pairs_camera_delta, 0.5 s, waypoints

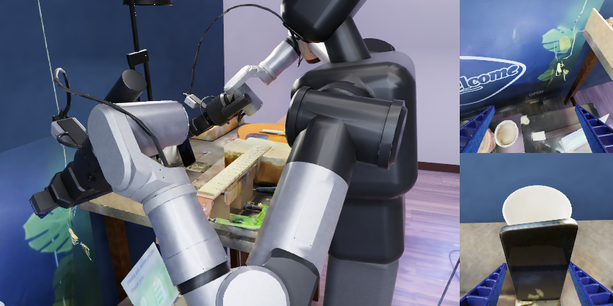R -164 -52 1323, -76 40 51, 41 -31 86, 76. L -290 91 680, -62 41 67, 63 -25 74, 103. Camera 502, 0 -94 -34

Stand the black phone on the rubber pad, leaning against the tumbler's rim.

R: position x=+6 y=-8 z=-5 rotation rx=-0.3 ry=+0.1 rz=+0.0 grip=+19
